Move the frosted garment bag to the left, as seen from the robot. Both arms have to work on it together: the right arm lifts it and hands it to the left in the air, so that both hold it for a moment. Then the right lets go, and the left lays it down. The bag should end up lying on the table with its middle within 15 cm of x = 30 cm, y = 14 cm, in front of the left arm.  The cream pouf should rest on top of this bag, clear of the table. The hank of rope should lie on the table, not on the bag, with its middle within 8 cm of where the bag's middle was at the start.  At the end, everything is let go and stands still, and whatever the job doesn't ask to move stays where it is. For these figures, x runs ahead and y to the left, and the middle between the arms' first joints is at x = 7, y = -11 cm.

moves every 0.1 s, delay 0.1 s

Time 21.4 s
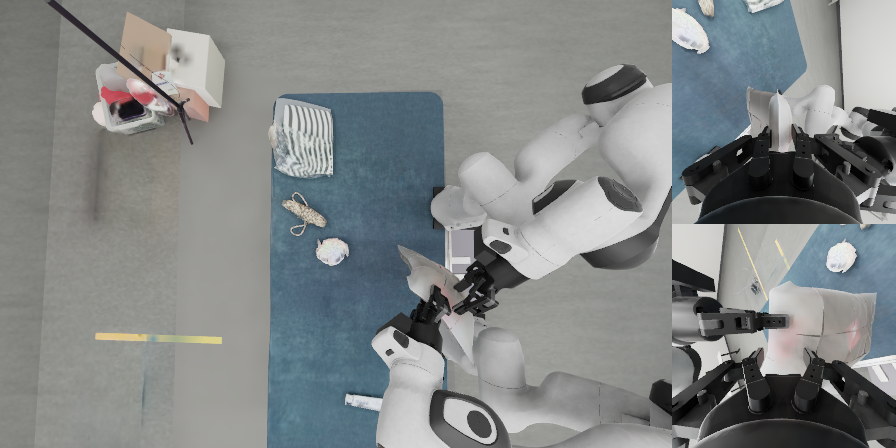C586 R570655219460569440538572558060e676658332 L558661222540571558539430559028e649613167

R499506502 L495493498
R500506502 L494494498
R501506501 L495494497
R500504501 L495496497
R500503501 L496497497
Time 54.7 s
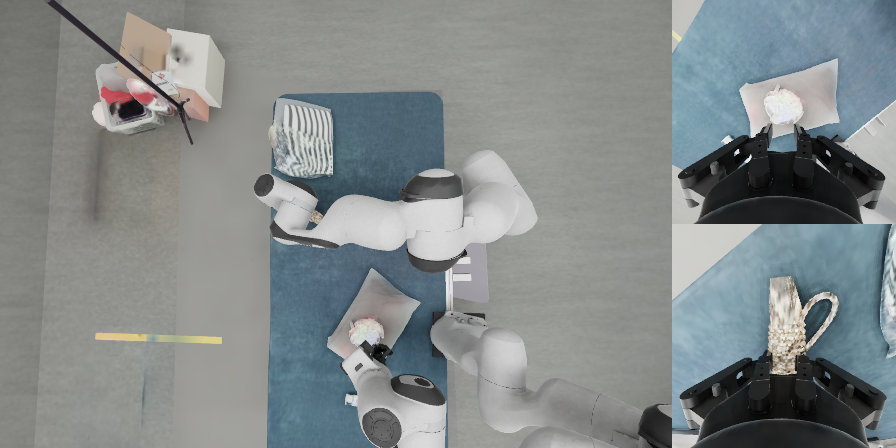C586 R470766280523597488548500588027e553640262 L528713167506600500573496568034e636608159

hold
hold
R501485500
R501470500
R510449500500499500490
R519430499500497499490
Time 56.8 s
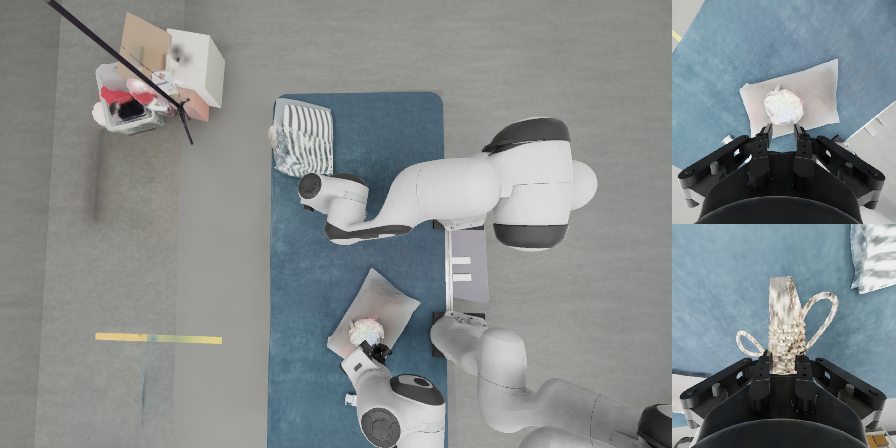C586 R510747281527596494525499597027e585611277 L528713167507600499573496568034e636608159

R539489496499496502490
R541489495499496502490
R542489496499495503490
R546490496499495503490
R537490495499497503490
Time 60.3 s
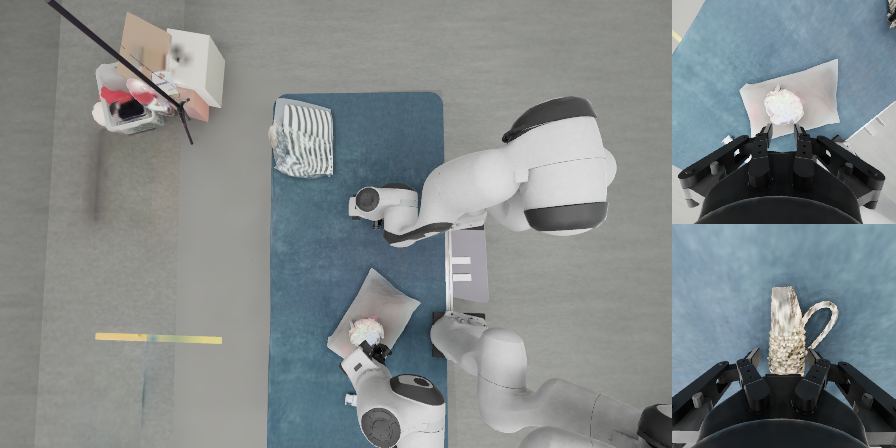C586 R545766280526597499506500600070e592608282 L528713167506600500573496568034e636608159

R501498499
R501498499
R501498498
R501498498
R501498499
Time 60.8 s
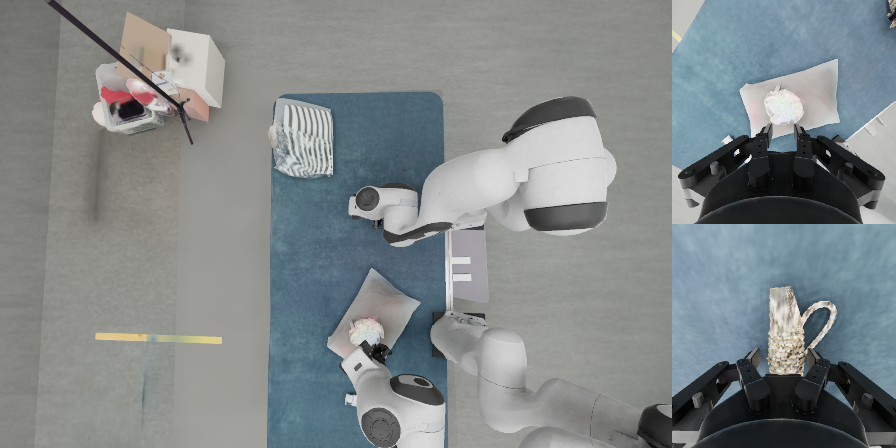C586 R545766280526597499507499600070e592608282 L528713167506600500573496568034e636608159

R501498499
R501498499
R501498499
R501498499
R501498499
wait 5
R497488500
R495477501
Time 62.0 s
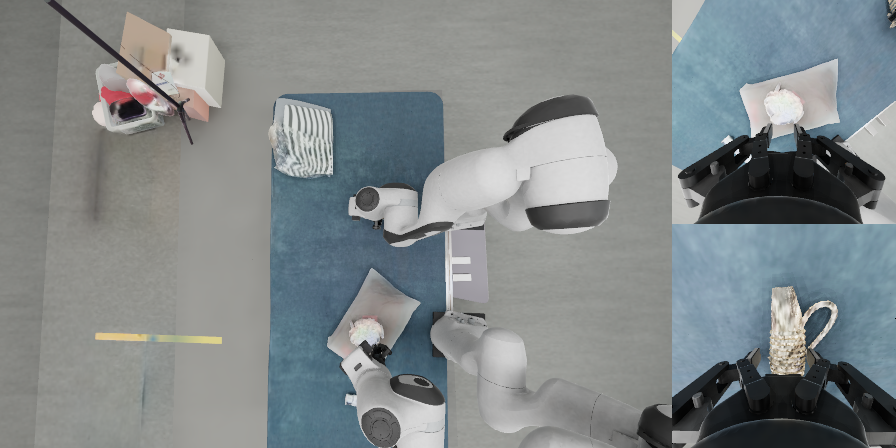C586 R545765280526596499506499600070e595607285 L528713167506600500573496568034e636608159

R491465500
R487457499497501501500
R484447499497501502500
R482440501497501502500
R483440500498501502500
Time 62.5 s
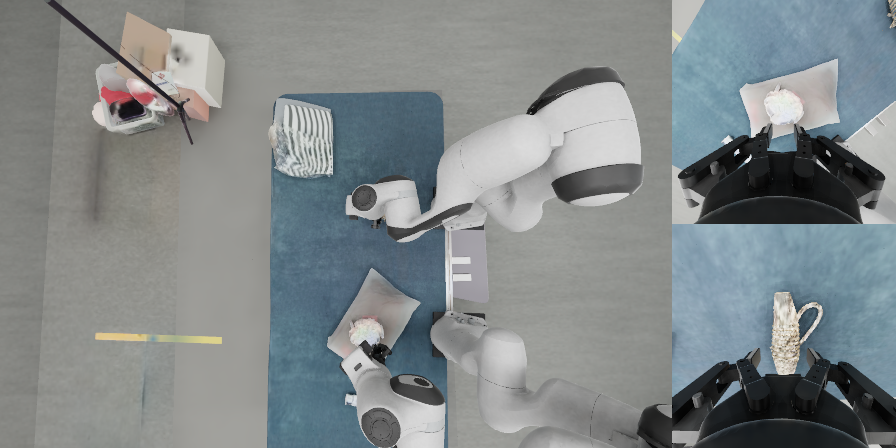C586 R542751280527596500506499600070e606606296 L528713167506600500573496568034e636608159

R484443500
R489462500
R494481500
R497495500
R499502501
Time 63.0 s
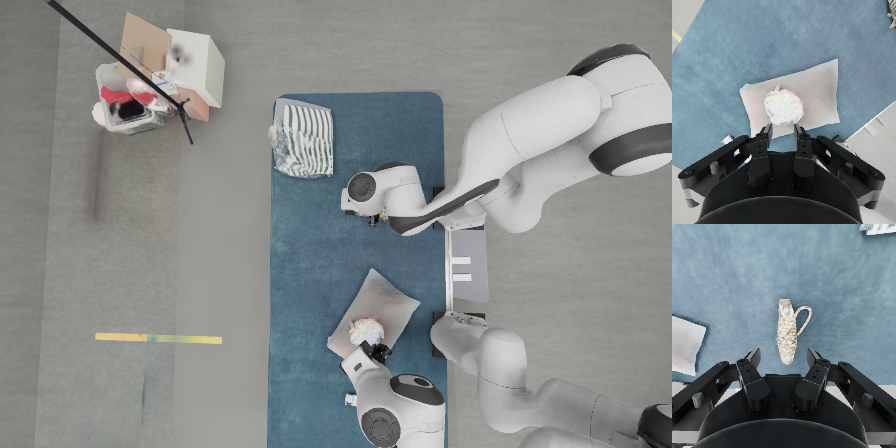C586 R538736280525597496507502600070e618607306 L528713167506600500573496568034e636608159

R499503501
R499503501
R499503502
R499504502
R499504502
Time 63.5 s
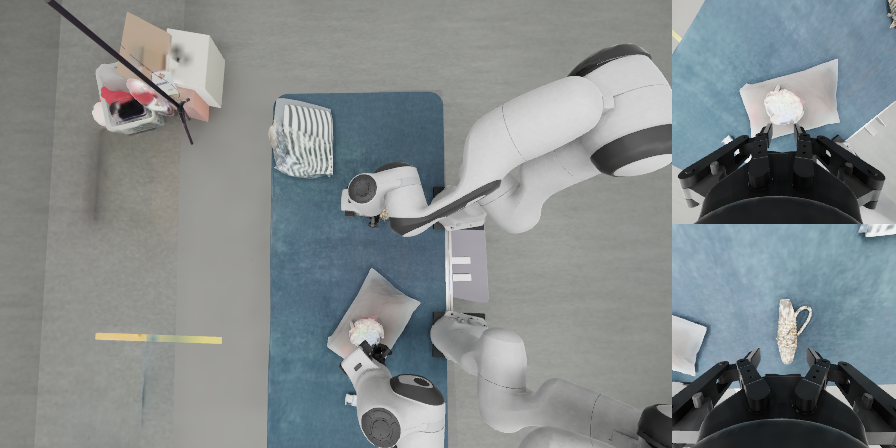C586 R538735280525597497506501600070e618607305 L528713167506600500573496568034e636608159

R499505502
R499504501
R498502500
R497501499
R496499499
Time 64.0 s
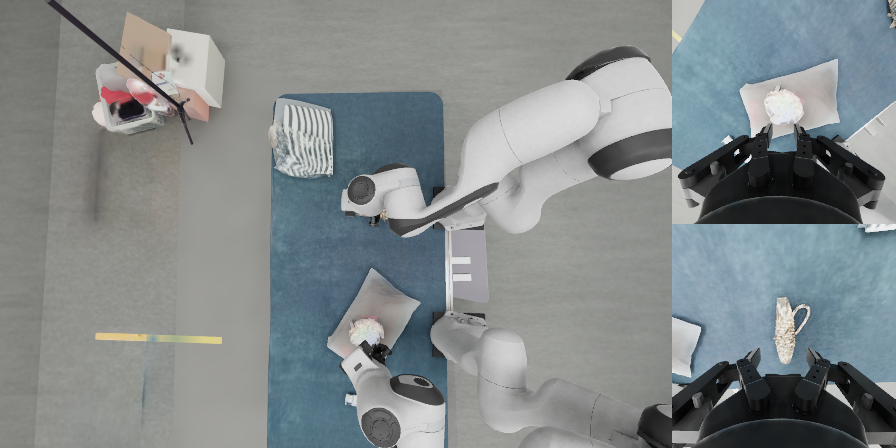C586 R539737281527596499506499600070e617607304 L528713167506600500573496568034e636608159

R496499499
R497499499
R498499499
hold
hold
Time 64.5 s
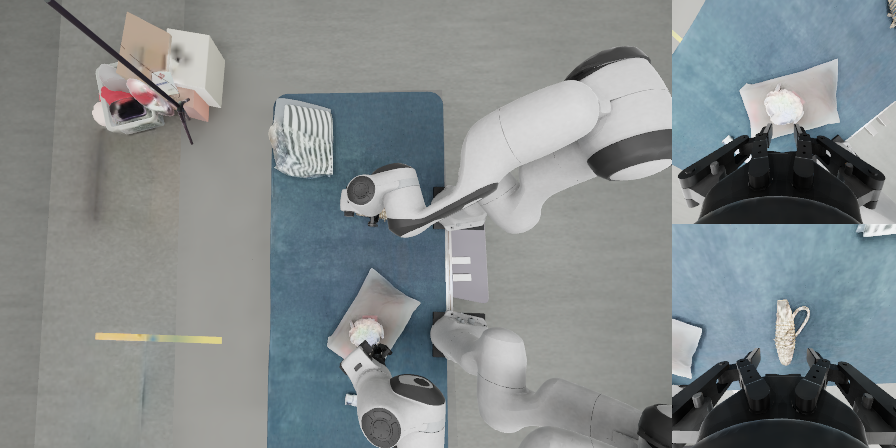C586 R537737281525597499507499600070e617607304 L528713167506600500573496568034e636608159

hold
hold
hold
hold
hold
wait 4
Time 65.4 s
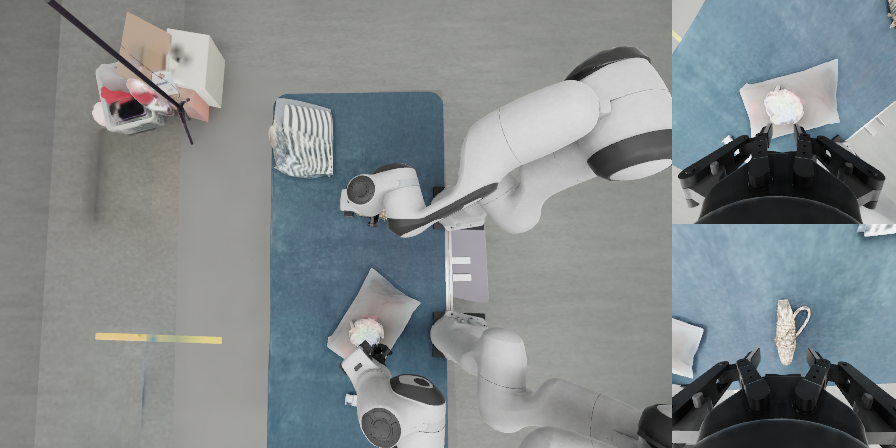C586 R537737280526597498507500600070e617607304 L528713167506600500573496568034e636608159

hold
hold
hold
hold
hold
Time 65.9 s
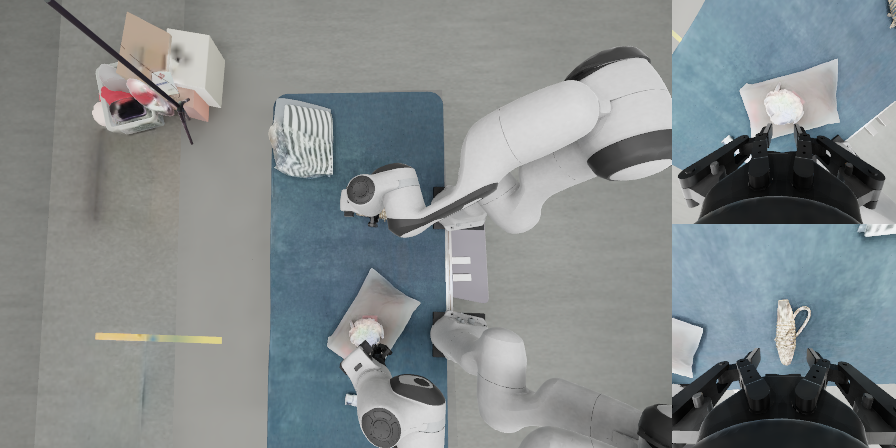C586 R538737280526597498506500600070e617607304 L528713167506600500573496568034e636608159

done
